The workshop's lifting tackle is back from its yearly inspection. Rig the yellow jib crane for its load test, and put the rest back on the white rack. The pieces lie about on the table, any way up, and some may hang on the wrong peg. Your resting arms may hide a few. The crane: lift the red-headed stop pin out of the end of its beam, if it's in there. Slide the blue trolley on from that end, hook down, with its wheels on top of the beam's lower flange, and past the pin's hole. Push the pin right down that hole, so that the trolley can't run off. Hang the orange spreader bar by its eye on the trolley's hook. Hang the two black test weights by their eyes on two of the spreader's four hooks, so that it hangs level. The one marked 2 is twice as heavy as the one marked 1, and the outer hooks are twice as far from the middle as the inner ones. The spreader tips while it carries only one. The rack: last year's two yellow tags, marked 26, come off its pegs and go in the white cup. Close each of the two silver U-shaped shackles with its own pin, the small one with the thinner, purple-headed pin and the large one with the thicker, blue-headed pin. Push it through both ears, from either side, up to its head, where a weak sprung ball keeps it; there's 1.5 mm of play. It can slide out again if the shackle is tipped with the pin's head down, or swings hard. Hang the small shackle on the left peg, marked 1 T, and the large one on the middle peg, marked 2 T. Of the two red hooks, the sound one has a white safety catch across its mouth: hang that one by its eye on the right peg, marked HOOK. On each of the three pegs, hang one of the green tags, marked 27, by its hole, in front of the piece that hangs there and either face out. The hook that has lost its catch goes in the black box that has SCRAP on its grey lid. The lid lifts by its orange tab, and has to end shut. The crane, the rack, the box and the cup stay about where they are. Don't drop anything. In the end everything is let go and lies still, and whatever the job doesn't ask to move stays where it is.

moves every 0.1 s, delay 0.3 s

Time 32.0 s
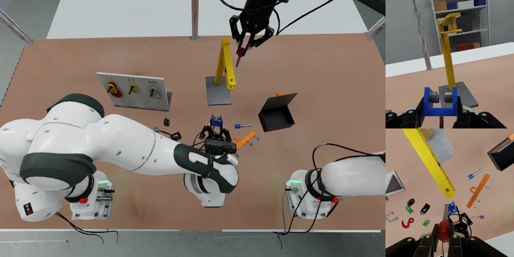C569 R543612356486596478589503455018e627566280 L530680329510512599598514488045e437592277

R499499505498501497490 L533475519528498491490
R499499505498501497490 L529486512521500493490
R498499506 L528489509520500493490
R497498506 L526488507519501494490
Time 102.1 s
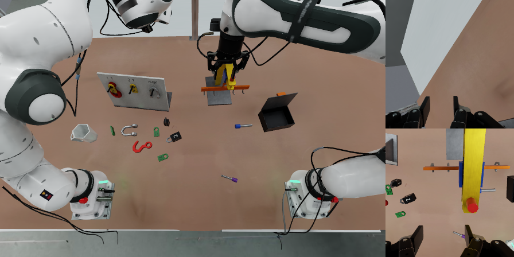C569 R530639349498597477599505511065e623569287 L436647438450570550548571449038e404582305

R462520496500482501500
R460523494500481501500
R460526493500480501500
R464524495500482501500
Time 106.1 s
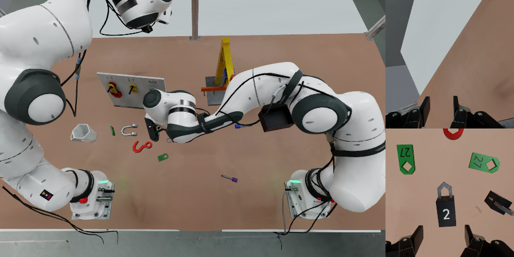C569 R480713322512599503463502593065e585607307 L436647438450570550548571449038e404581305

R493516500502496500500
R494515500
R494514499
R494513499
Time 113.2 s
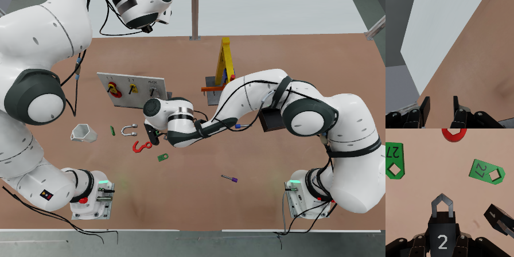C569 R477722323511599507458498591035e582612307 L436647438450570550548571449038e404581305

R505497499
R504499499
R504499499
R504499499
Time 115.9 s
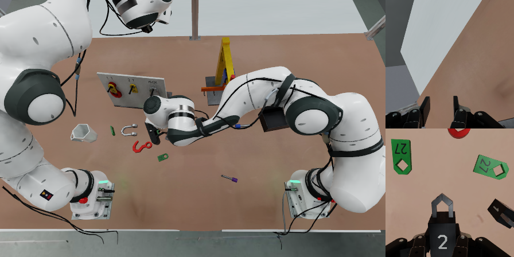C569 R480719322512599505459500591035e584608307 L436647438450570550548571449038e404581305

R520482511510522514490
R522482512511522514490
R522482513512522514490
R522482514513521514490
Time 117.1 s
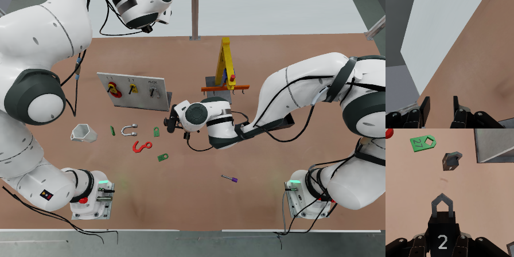C569 R497708331487594530526474593035e604582297 L436647438450570550548571449038e404581305

R513477510511520517490
R513478510511520517490
R513478510510519517490
R512479510510519518490
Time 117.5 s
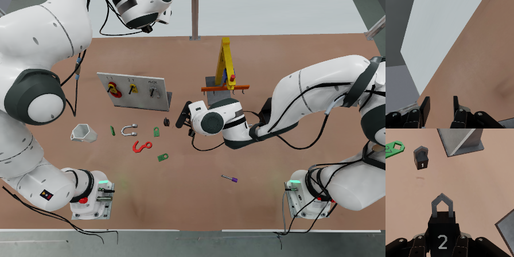C569 R506705335484589543550470581035e608576290 L436647438450570550548571449038e404581305

R512480511510518518490
R513481512510518518490
R513482513510519517490
R513482515511519517490
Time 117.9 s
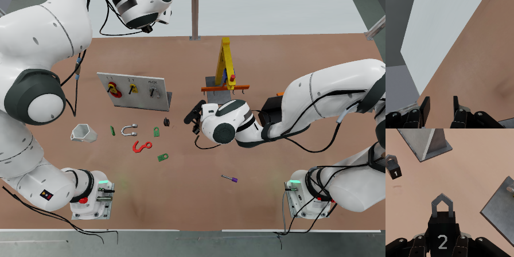C569 R513702338483582555570471565035e610573285 L436647438450570550548571449038e404581305

R512483515511519517490
R511484516511519517490
R511485517511519517490
R510487519511518517490
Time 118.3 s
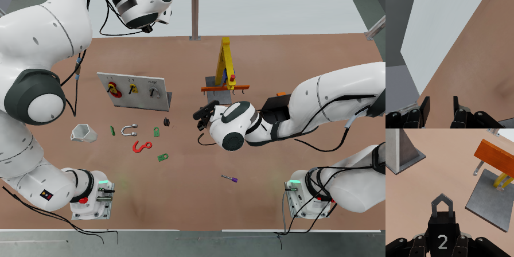C569 R521701343485574565586478545035e612571282 L436647438450570550548571449038e404581305

R509489521511518517490
R505490519510515516490
R501492518509513514490
R495494515507509512490
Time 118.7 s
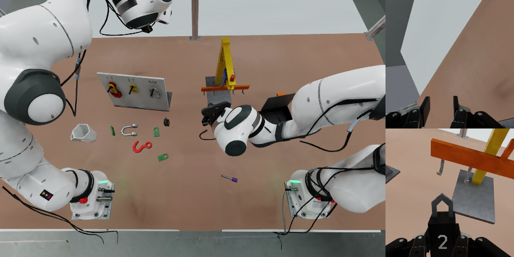C569 R529701348491567574597487523035e613570281 L436647438450570550548571449038e404581305

R492496513506507511490
R487497513505503509490
R484498513504501506490
R481498512503499504490
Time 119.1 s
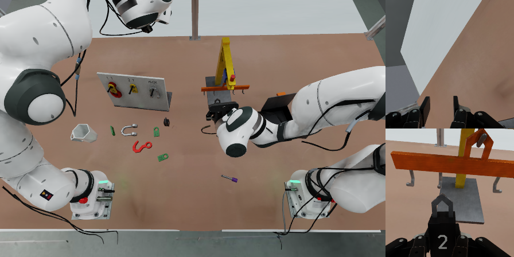C569 R535700353496562579600496508035e613570282 L436647438450570550548571449038e404581305

R480497512503498504490
R477497513503497504490
R476497514503497504490
R476497512502497504490
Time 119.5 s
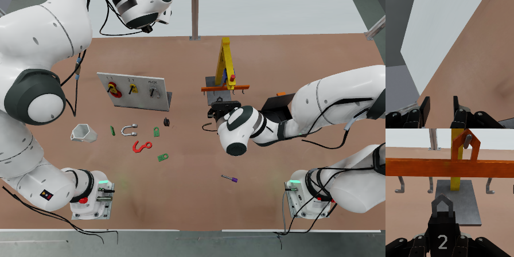C569 R536700355497561580600498505035e613571282 L436647438450570550548571449038e404581305

R475498511502497504490
R475498510502497504490
R475498509502497504490
R475499509502497504490
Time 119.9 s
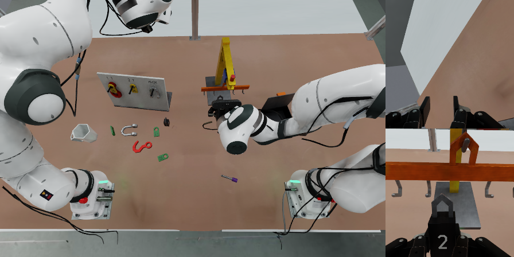C569 R537700357498560580600498505035e613571282 L436647438450570550548571449038e404581305

R475499508502497504490
R476499508502497504490
R476498508502497504490
R476498508502497504490
R476498508502497504490
R476498508502497504490
R476498508502497504490
R479499506501498503490
R484501503
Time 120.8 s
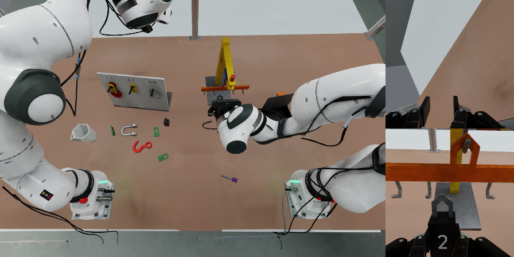C569 R536700357497559580600498505035e612571283 L436647438450570550548571449038e404581305

R490501500
R494500498
R497499498
R497498498
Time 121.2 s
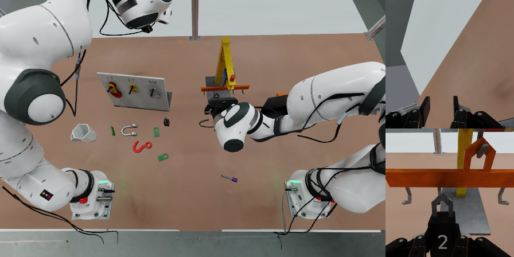C569 R531700359495559581600501506035e611572285 L436647438450570550548571449038e404581305

R498498498
R497498498
R497498498
R497498498
R497498498
R497498498
R498498498
R499498499
hold
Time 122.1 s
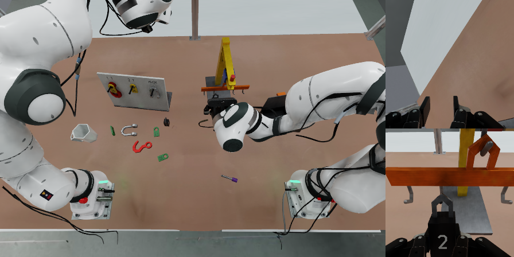C569 R531700359494559581600501507035e610573285 L436647438450570550548571449038e404581305

hold
hold
hold
hold
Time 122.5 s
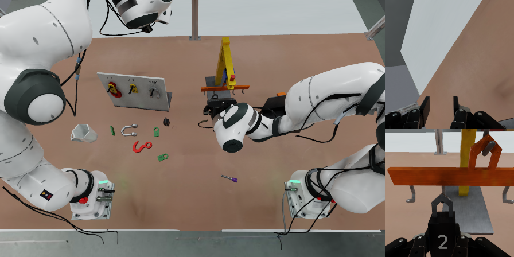C569 R531700359494558581600501507035e610573285 L436647438450570550548571449038e404581305

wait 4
R500498499
R500497500501500501490
R499497500
R500497500
R500497500
R501497500502501500490
R501497500
R501497500
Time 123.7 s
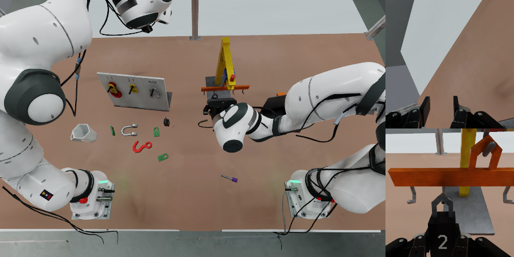C569 R530699359493558581600502507035e610573285 L436647438450570550548571449038e404581305

R502497501
R502497502
R502498501
hold
hold
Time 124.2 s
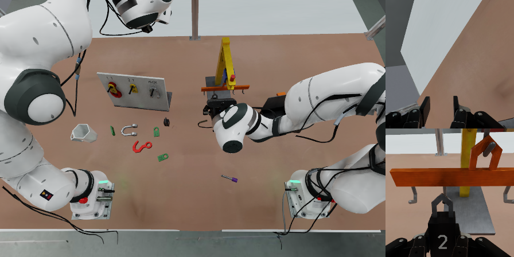C569 R530699359493557582600502507035e610573285 L436647438450570550548571449038e404581305

hold
R501500502
R501501503
R500503506
R500505508
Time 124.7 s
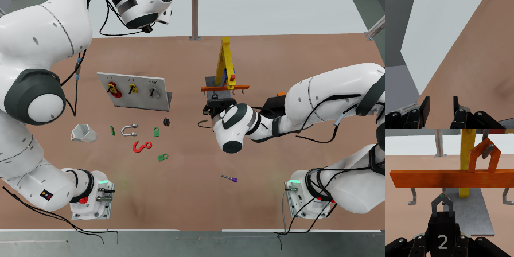C569 R530699359494557582600502506035e610573285 L436647438450570550548571449038e404581305

R500505508
R499507508
R498509509
R497509508
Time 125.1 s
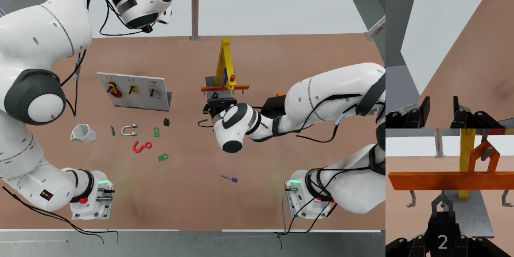C569 R531698361494556583600502506035e610573285 L436647438450570550548571449038e404581305

R497511508
R497512508
R497513507
R497512506
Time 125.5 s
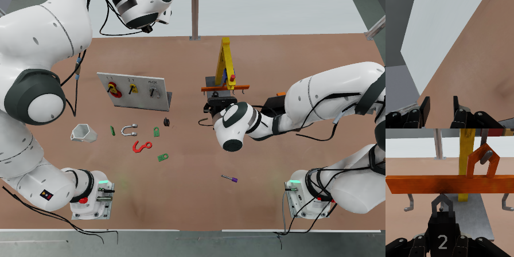C569 R531698362494555583600502506035e610573285 L436647438450570550548571449038e404581305

R498511505
R498510504
R498509504
R498508504
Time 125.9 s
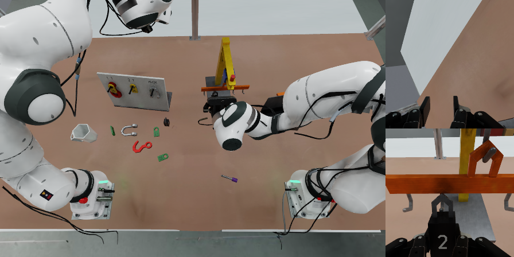C569 R530699363494555583600502506035e609574286 L436647438450570550548571449038e404581305

R498508504
R498508504
R499508504
R499508504
R499508503
R499507503
R499506503
R500506503
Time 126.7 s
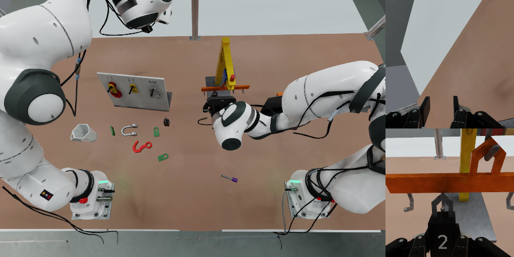C569 R530700363494556583600502506035e609574287 L436647438450570550548571449038e404581305

R500505503
R500505502
R499504501
R499504501
R499504501
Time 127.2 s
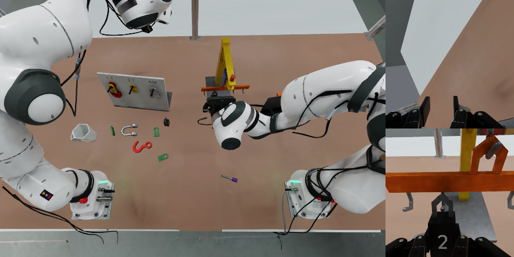C569 R530701364494556583600502506035e608574287 L436647438450570550548571449038e404581305

R500504501
R500504501
R500503501
R500503501
R500503501
R500503501
R500503501
R499503501
R499503500
R498503499
R498502498
R498501498
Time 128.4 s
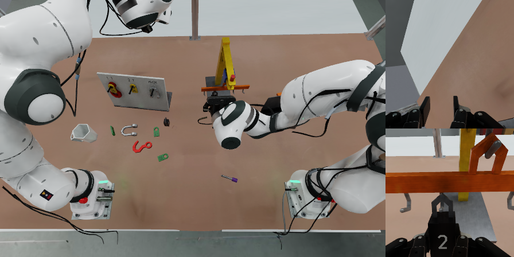C569 R531701365495556583600501506035e608575288 L436647438450570550548571449038e404581305

R498501498
R498501498
R498501499500499500490
R498502500502499500490
R499502502505499500490
R500503503508500500490
R500503503509500500490
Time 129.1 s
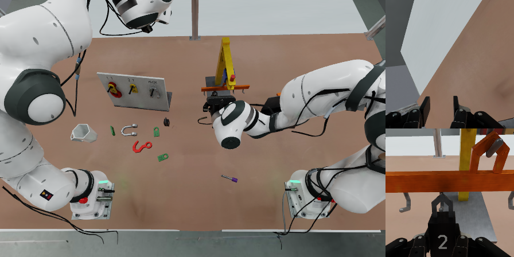C569 R530702365494556583600501506035e608575288 L436647438450570550548571449038e404581305

R499504502510500500490
R498503501510500501490
R497501500511500501490
R497501500511500501490
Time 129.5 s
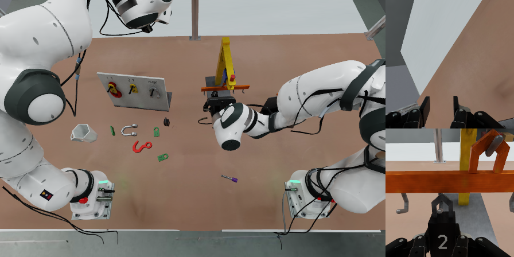C569 R531703367493549587600501507035e606577290 L436647438450570550548571449038e404581305

R497500500511500500490
R498500501511500500490
R498500502511500500490
R498500502511500500490
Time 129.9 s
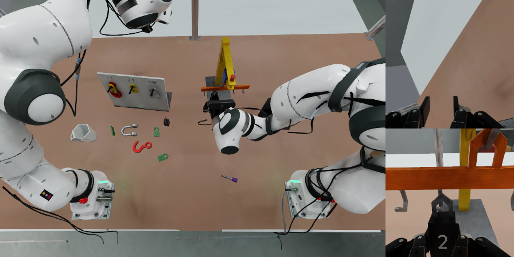C569 R531703368493540591600501507035e602579291 L436647438450570550548571449038e404581305

R498501502511500500490e487513509
R498501503511500500490e487514510
R498502503511500501490
R499502503510501501490
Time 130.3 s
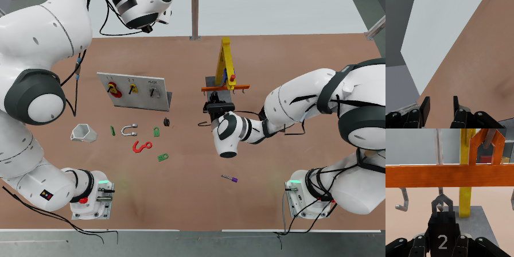C569 R530703369493532595600501507035e599582293 L436647438450570550548571449038e404581305

R500502504510501500490
R501502503509501500490
R501502501509500500490e491515512
R504503499507500499490e496512512
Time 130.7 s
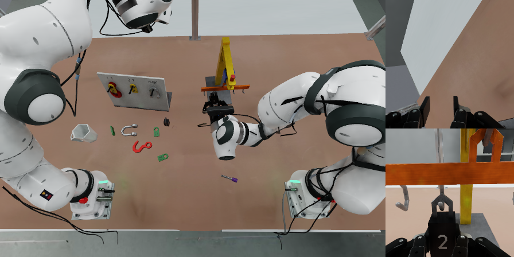C569 R530704371493521598600502507035e595586296 L436647438450570550548571449038e404581305

R508504498504500499490
R512505499
R514504500
R516503499e509501511
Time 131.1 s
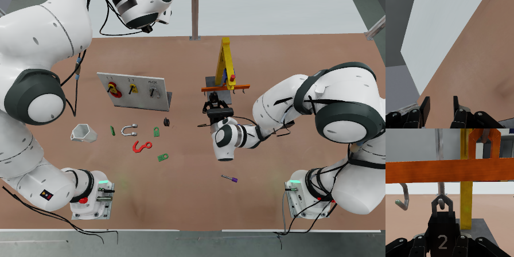C569 R530705372492514599600501508035e593590299 L436647438450570550548571449038e404581305

R517503497e510501513
R516503495
R517503495
R517502494
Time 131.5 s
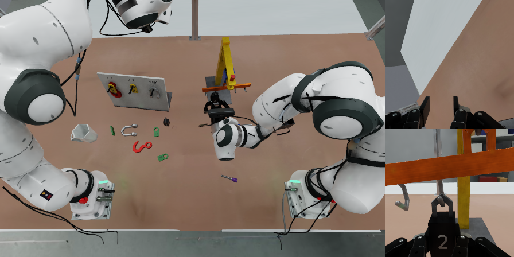C569 R532706373492513599600502507035e594591301 L436647438450570550548571449038e404581305

R515501493e510500510
R515501493e512500512
R517501494501500497490
R517501495501500497490
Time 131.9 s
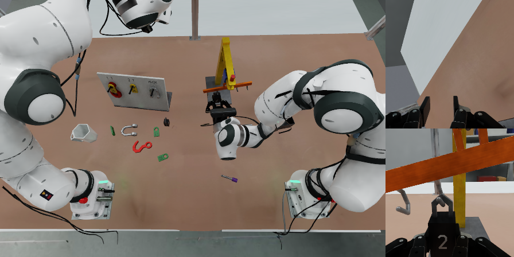C569 R535707374493513599600502507035e596592304 L436647438450570550548571449038e404581305

R515500495501500496490
R511499493501500497490e511501511
R510499492501500497490e512502513
R510500493501500497490
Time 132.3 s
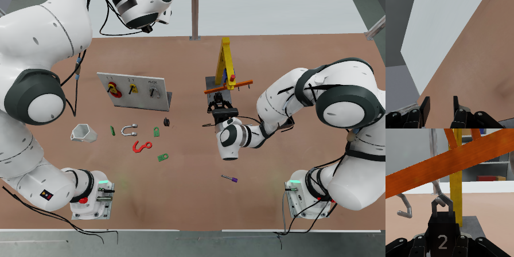C569 R537708374493513599600502507035e598593307 L436647438450570550548571449038e404581305

R511501495500500496490
R509500495500499495490
R508499494501499495490
R507499492501499495490
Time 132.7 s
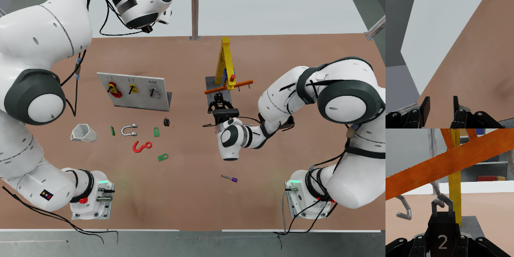C569 R537708374493513599600504506035e600594310 L436647438450570550548571449038e404581305

R507499492501499495490
R508499492501499495490
R508499493501499496490
R508499493501499496490
R508499493501500496490
R508499493501500496490
R508499493501500496490
R508499493501500496490
R508499493501500496490
R508499494500500496490
R506499496500500497490
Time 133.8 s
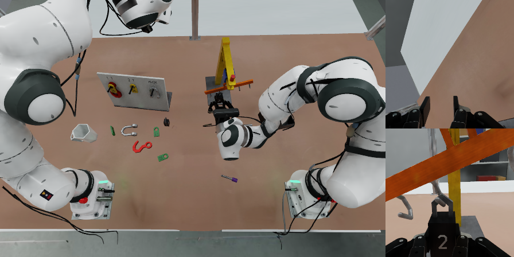C569 R538708374493513599600503507035e601594310 L436647438450570550548571449038e404581305

R505498498
R503498500
R503498500
R503498500
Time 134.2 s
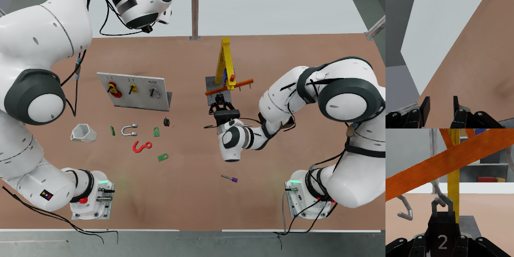C569 R539708372493513599600500507035e601594310 L436647438450570550548571449038e404581305

R502498500
R502498500
R502498500
R502498500
R502498500
R502498500
R502498500
R502498500
R502498499
R501498499
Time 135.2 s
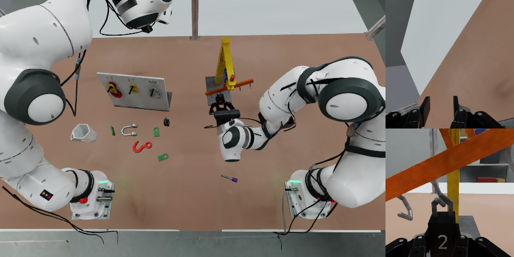C569 R539708372493513599600500507035e601594311 L436647438450570550548571449038e404581305

R501498499
R501498499500500500514
R501498499500500500514
R501498499500500500514
R501498499500500500510
R501498499
hold
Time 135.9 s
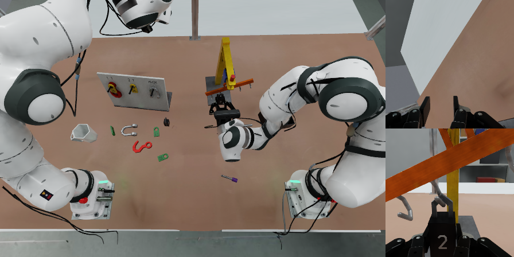C569 R539708372493513599600500507049e601594311 L436647438450570550548571449038e404581305

hold
hold
hold
hold
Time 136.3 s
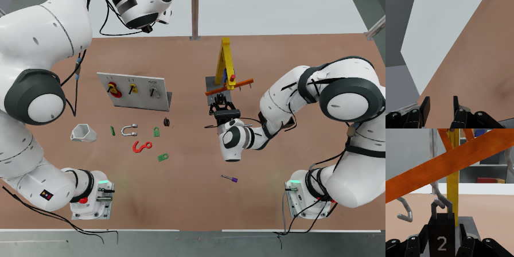C569 R539708372493512599600500507049e601593310 L436647438450570550548571449038e404581305

hold
R501501495
R501500491
R501499484
R501497481e505501505
R502495481e506503507
R503497484
R504501490
